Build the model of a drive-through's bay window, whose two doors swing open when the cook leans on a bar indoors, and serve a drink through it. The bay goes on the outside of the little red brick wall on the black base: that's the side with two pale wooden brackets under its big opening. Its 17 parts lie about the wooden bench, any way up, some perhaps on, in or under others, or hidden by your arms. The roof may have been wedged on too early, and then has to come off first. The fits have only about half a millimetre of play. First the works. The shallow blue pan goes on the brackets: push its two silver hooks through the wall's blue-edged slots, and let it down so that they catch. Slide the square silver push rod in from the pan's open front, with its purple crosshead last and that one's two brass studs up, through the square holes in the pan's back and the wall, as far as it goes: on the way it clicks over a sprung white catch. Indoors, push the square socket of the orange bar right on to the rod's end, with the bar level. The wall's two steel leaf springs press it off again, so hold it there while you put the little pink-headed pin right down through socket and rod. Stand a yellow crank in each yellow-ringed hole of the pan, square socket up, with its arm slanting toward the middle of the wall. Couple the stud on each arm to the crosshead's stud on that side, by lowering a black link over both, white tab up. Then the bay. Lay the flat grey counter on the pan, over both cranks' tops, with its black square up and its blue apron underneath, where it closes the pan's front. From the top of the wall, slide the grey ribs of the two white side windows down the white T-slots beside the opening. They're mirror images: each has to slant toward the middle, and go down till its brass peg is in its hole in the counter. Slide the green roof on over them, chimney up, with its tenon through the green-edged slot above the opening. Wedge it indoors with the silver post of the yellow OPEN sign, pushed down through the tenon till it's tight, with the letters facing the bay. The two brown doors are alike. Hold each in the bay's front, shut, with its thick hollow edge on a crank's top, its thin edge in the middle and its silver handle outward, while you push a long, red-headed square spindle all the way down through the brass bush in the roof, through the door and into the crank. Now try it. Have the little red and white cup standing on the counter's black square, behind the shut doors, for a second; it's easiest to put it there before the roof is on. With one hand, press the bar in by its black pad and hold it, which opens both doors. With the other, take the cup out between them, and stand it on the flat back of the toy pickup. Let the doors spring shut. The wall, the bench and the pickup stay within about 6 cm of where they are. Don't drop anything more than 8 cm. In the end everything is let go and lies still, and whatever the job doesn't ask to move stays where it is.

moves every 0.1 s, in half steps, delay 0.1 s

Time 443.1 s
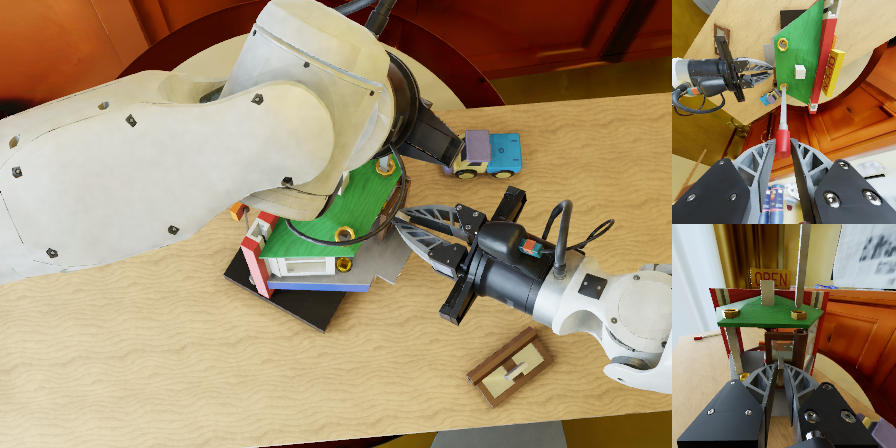C573 R514715319417528548550500587006e603627270 L511664328525587542414500551016e420616274

R494500500
R490500501
R488498505
R488498505
